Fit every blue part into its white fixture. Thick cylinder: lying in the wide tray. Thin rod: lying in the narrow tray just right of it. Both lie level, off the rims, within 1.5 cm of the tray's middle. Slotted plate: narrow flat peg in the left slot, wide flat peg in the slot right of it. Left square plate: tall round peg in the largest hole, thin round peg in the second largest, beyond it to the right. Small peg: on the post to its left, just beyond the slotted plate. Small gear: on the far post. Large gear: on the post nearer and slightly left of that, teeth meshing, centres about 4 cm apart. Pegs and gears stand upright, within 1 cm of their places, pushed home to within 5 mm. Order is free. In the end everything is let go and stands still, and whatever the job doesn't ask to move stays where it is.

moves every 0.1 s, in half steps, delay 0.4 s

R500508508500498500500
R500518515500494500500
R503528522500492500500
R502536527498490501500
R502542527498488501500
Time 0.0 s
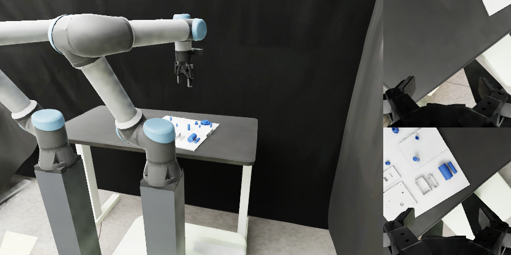C522 R492566546502600501554500416085 L368564578499600502556503417085

R501544529499488503500
R501546529499488503500
R501538523499490503500
R499540523498490501500
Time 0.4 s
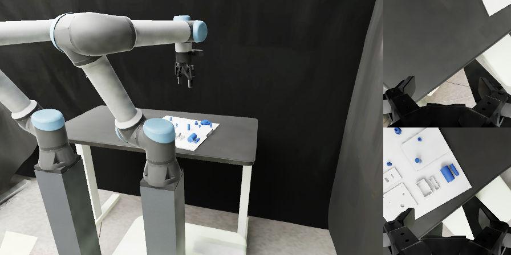C522 R493569549503600502557500418085 L368564578499600502556503417085

R498540521498490501500
R499542523498490501500
R500546525498488501500
R500546525498488501500
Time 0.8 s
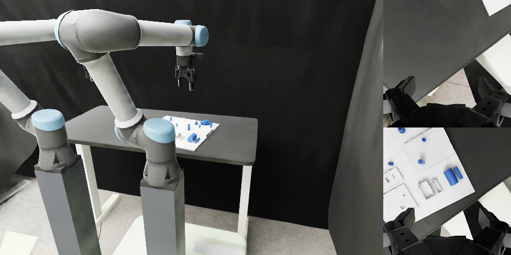C522 R493572552502600502560500420085 L368564578499600502556503417085

R500548525499488503500
R500548525499488503500
R500548525499488503500
R500540519498490501500
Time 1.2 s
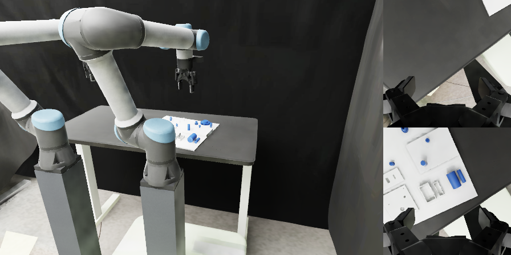C522 R494576556502600502564500423085 L368564578499600502556503417085

R500540519498490501500
R500540519498490501500
R500544521496490501500
R499546523496490501500
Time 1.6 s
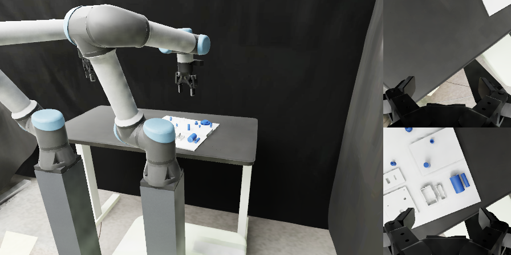C522 R494582559502600502568500426085 L368564578499600502556503417085

R499548523496488501500
R499550523498488501500
R499550523498488501500
R499550523499488503500
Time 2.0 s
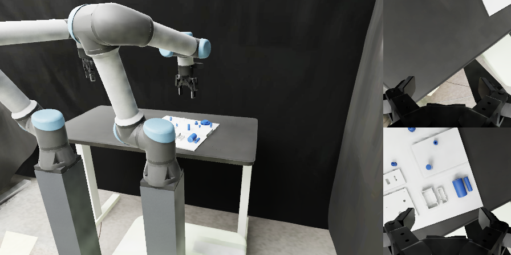C522 R494586562502600502570500429085 L368564578499600502556503417085

R499550523499488503500
R499550523499488503500
R498550521498488501500
R498550521498488501500
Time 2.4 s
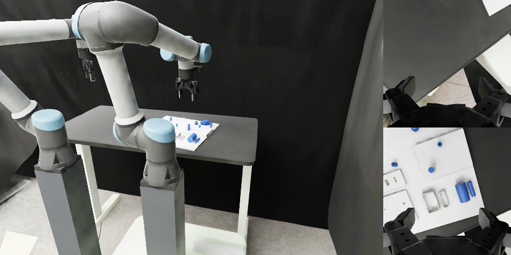C522 R495590565502600502573500432085 L368564578499600502556503417085

R498550521498488501500
R500550521496488501500
R500550521496488501500
R500550521496488501500
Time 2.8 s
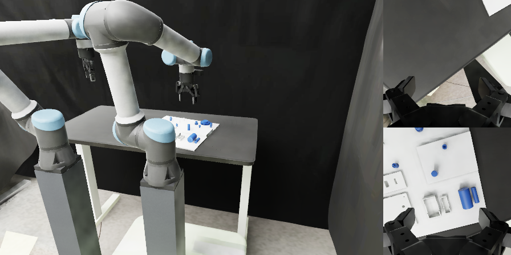C522 R495595568501600502577500436085 L368564578499600502556503417085

R500550519498488501500
R498550520499488503500
R497552518499488503500
R497552518499488503500
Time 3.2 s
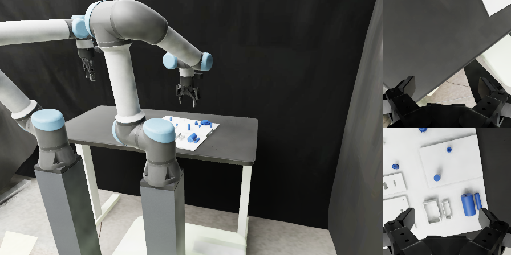C522 R496601572501600501580500440085 L368564578499600502556503417085

R497552518498488501500
R497552518498488501500
R497552518498488501500
R498548515498490501500
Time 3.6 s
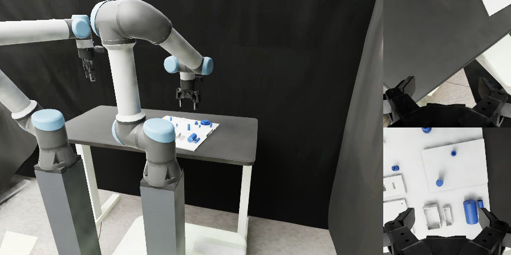C522 R496606575501600501583500444085 L368564578499600502556503417085

R498548513496490501500
R497546511496490501500
R499546511496490501500
R499544509498490501500
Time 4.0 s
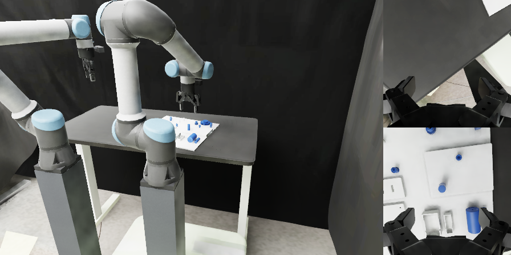C522 R496611577501600501585500448085 L368564578499600502556503417085

R499542509499490503500
R498538507499490503500
R497536505499492503500
R497534503498492501500
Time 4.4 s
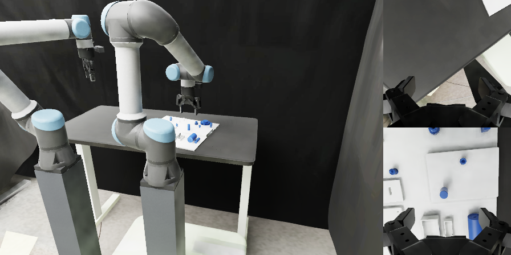C522 R496616579501600501587500451085 L368564578499600502556503417085

R496532501498494501500
R496530501
R496528499
R496526499498496501500
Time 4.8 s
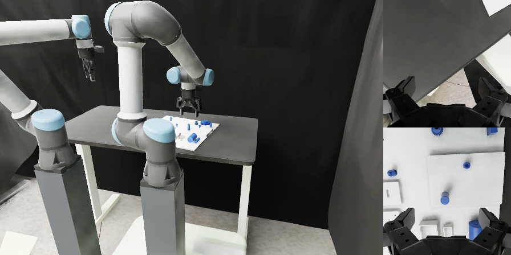C522 R497619581500600501589500454085 L368564578499600502556503417085

R495524497
R495522497
R497520497
R497520497
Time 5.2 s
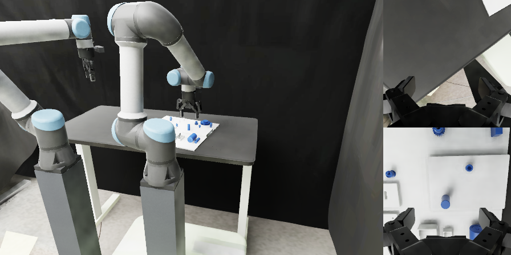C522 R497622581500600501589500455085 L368564578499600502556503417085

R497518497498496501500
R496518495
R496516495
R496514495
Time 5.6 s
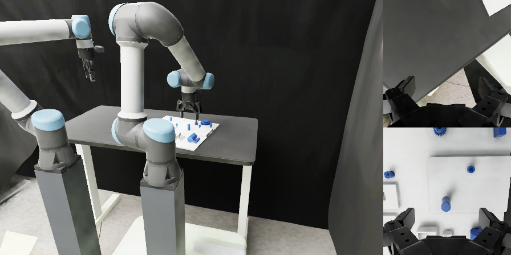C522 R497623582500600501590500456085 L368564578499600502556503417085

R496514495
R496514495
R494516494
R494516494
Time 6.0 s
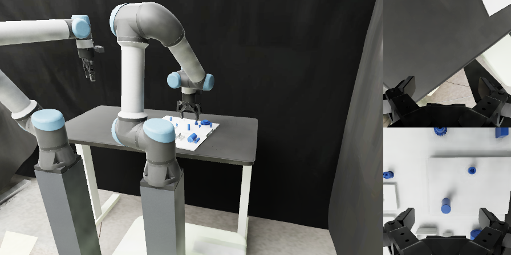C522 R497624582500600501590500457085 L368564578499600502556503417085

R494516494
R496516493
R496516493
R496514493
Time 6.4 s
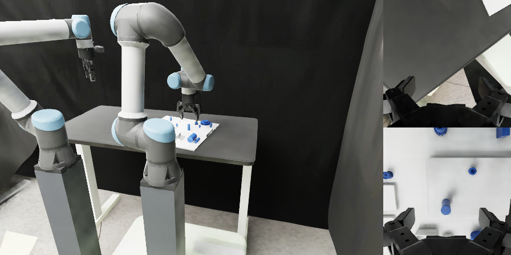C522 R497625582500600501591500458085 L368564578499600502556503417085

R496512495
R496510495
R496510495
R496508495
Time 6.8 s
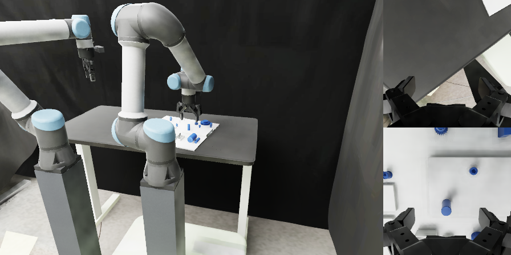C522 R497626582500600501591500458085 L368564578499600502556503417085

R496506495
R499504496
hold
hold
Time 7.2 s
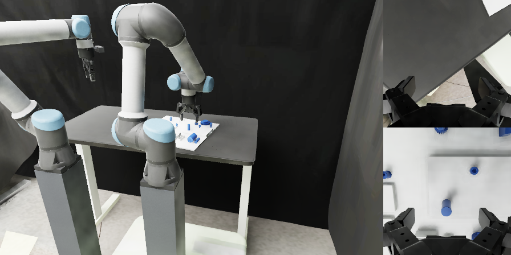C522 R496627582500600501591500458085 L368564578499600502556503417085

hold
hold
hold
hold
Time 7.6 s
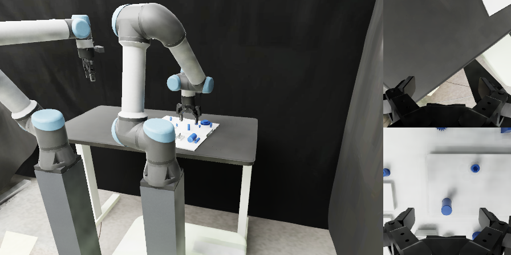C522 R496628581500600500591500458085 L368564578499600502556503417085

R501502502500500500460
R500506500500500500460
R500508500500502500460
R500510500
R500510500500502500460
R500512500500500500475
R500512500500500500485
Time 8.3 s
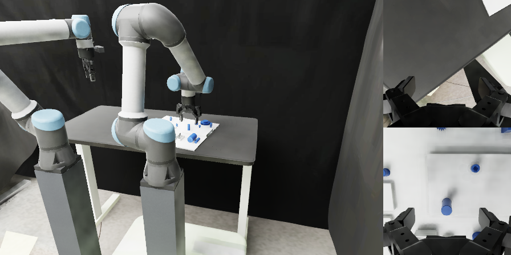C522 R496628581500600500591500458070 L368564578499600502556503417085

R499512498500500500485
R497510499
R497510499
R497510499
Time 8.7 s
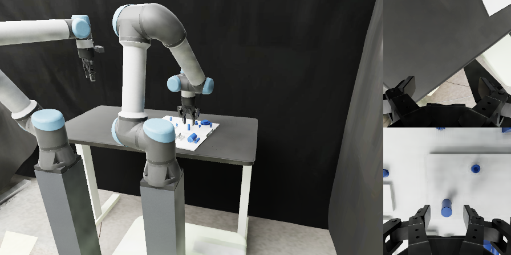C522 R496629581500600500590500457031 L368564578499600502556503417085

R500510500
R500510500
R500510500
R499510498
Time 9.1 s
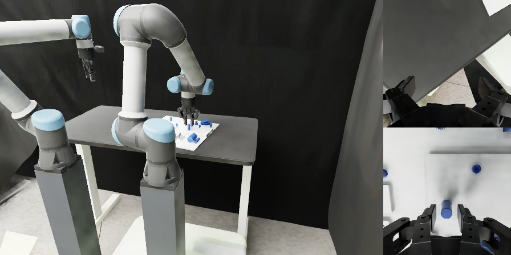C522 R496630581500600500590500457030 L368564578499600502556503417085

R497510499
R497508499
R497506499
R499502498
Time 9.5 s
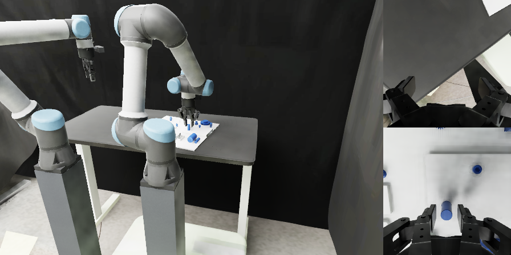C522 R496631582500600500590500457030 L368564578499600502556503417085

hold
hold
R500500500498500501470
R500500500498500501470
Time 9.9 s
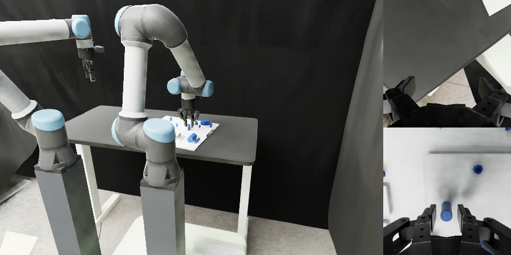C522 R496632581500600500590500457030 L368564578499600502556503417085

R500500500500500500470
hold
R501498502500500500485
R501498502500500500485
R501498502500500500485
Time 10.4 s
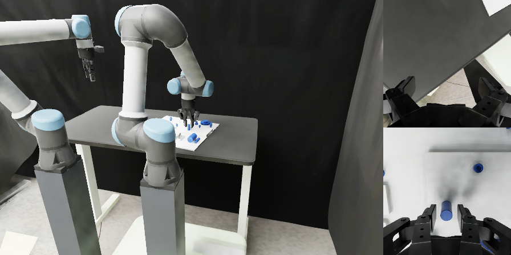C522 R496632581500600500590500457015 L368564578499600502556503417085

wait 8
R501498502
R501494502
R501492502
R501490502
R501488502
R501484502
R501484502
R501482502
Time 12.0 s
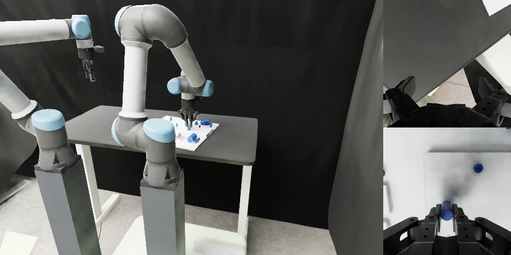C522 R496632581500600499590500457014 L368564578499600502556503417085

R501482502
R501482502
R500480500
R500478500
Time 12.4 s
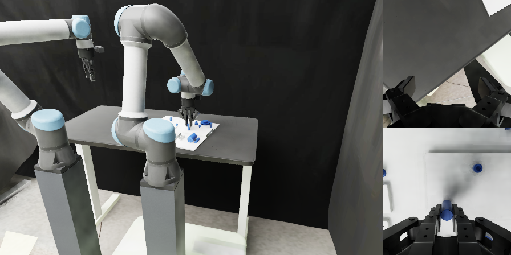C522 R496631581500600499590500457014 L368564578499600502556503417085

R491478499
R482478497
R471482494
R462484491
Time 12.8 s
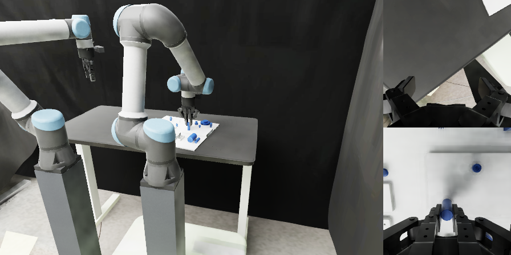C522 R496629581500600499590500457014 L368564578499600502556503417085

R457488489
R452490488
R450492487
R460494487
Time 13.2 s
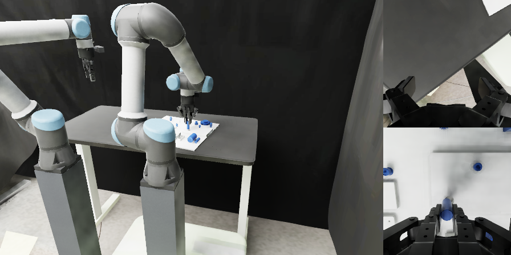C522 R494627581500600500590500457014 L368564578499600502556503417085

R460496485
R458498486
R455498485
R451498484
